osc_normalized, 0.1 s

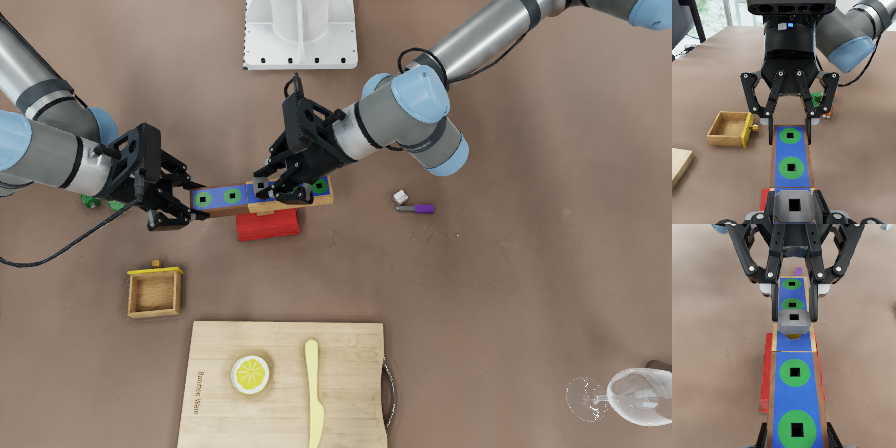R 499 -180 99, -7 64 -76, 99 11 0, 49. L 487 -70 137, 8 -77 -63, -99 -11 0, 36. Camera 848 10 803, -39 5 -92, 5 100 4

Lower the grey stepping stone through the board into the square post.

[0.000, 0.000, 0.000, 0.000, 0.000, 0.000, 0.81, 0.000, 0.000, -0.007, 0.000, 0.000, 0.000, 1.00]
